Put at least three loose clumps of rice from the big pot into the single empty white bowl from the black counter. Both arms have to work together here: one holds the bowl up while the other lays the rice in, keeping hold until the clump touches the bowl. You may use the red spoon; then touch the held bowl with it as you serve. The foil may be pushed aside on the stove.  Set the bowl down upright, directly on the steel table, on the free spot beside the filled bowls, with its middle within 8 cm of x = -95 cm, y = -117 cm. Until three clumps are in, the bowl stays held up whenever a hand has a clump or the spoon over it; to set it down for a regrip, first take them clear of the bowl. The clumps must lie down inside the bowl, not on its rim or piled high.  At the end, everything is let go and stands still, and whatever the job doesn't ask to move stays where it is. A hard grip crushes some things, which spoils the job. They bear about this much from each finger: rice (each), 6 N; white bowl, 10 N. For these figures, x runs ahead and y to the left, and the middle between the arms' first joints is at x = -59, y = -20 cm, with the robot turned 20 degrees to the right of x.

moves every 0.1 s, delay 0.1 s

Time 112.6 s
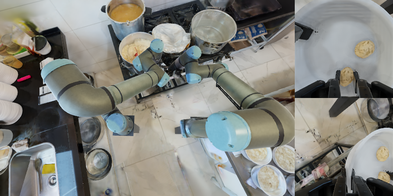C573 R529713363461592508410460517009 L505713376495599513408501462025

L500503500
L500503500
L499503499
L499504499
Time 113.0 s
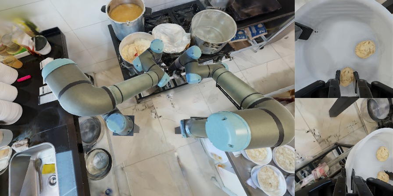C573 R529713363461592508410460517009 L505713376495599513408501462025

L499504500
L500504500
L500503500
L500503499
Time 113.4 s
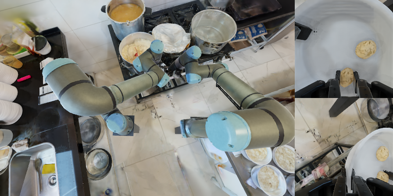C573 R529713363461592508410460517009 L505715376495599513408501462025

L499502499
L499502499
hold
hold
